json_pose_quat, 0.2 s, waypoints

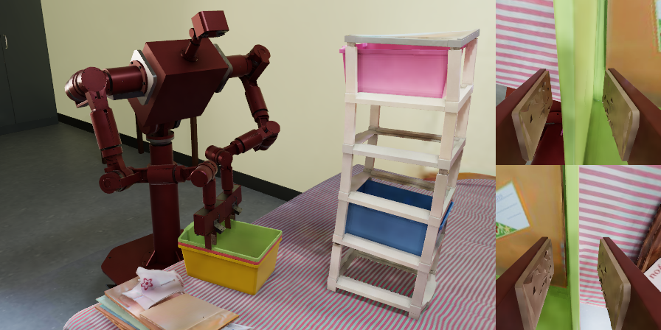R 359 -146 182, 0 0 -100, 37 -93 0, 26. L 243 40 154, -4 10 -99, 38 -92 -10, 31. Camera 1510 -999 1000, -70 63 -34, 67 75 0
{"right": {"position": [0.359, -0.146, 0.182], "rotation": [0.000, -0.982, -0.190, 0.001], "gripper": 0.026}, "left": {"position": [0.243, 0.040, 0.154], "rotation": [0.051, -0.979, -0.195, 0.010], "gripper": 0.031}}

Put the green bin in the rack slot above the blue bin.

{"right": {"position": [0.359, -0.145, 0.173], "rotation": [0.003, -0.981, -0.192, -0.001]}, "left": {"position": [0.241, 0.041, 0.140], "rotation": [0.050, -0.980, -0.192, 0.012], "gripper": 0.030}}
